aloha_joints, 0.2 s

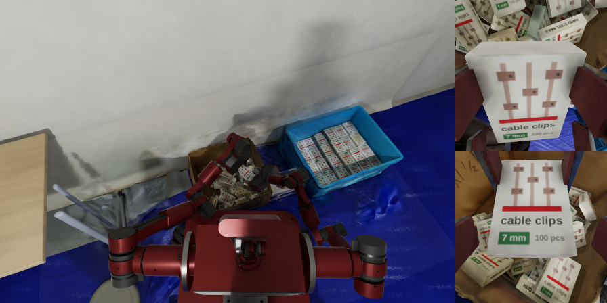R joints 126 -87 -112 -96 35 84 -16, 479 -53 294, 46 55 -70, 76 -65 -1, 89. L joints -130 -123 122 -61 -9 106 -97, 518 -3 285, -6 -17 -98, 76 -65 6, 56. Camera -116 37 1555, 51 3 -86, 2 -100 -2
[-2.263, -2.149, 2.130, -1.058, -0.156, 1.847, -1.687, 0.61, 2.200, -1.517, -1.955, -1.668, 0.608, 1.467, -0.285, 0.96]

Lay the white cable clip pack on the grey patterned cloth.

[-2.257, -2.144, 2.129, -1.068, -0.156, 1.848, -1.680, 0.53, 2.211, -1.512, -1.984, -1.641, 0.617, 1.434, -0.274, 0.94]
